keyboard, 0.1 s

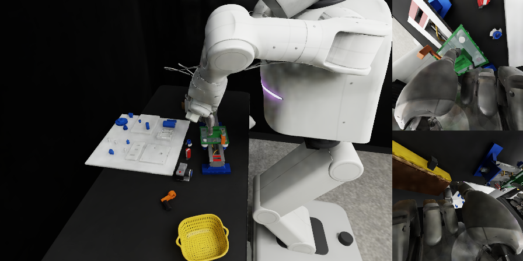R 36 629 1138, -9 98 -18, 90 0 -45, 7, tips -40 -86 193, -39 -98 191, -24 -78 97, -5 -82 91, 16 -87 80. L 52 625 804, -10 99 -10, -4 10 99, 36, tips -47 72 198, -46 119 198, -25 77 99, -5 79 94, 14 83 85. Camera 733, 0 61 79, 100 0 0

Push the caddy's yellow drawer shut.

R> a16 r8 s2 k1 z18 thumb -2 3 2 index -1 -4 2 L> s1 x36
